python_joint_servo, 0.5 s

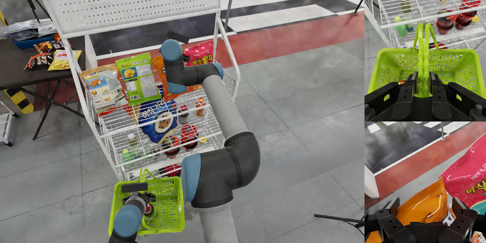R joints -186 -33 28 -139 -103 26, 1004 -278 1091, 76 -30 -57, -51 -83 -24, 85. L joints -222 -67 135 -191 -74 -24, 521 47 770, 56 -15 -81, -25 -97 1, 19. Camera 149 -1 1634, 62 -22 -76, -34 -94 0
right.servo_j([-3.245, -0.569, 0.481, -2.428, -1.797, 0.451])
right.gripper.move(0.085)
left.servo_j([-3.881, -1.173, 2.364, -3.331, -1.300, -0.411])
left.gripper.move(0.019)

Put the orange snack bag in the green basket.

right.servo_j([-3.247, -0.629, 0.512, -2.245, -1.792, 0.705])
left.gripper.move(0.000)
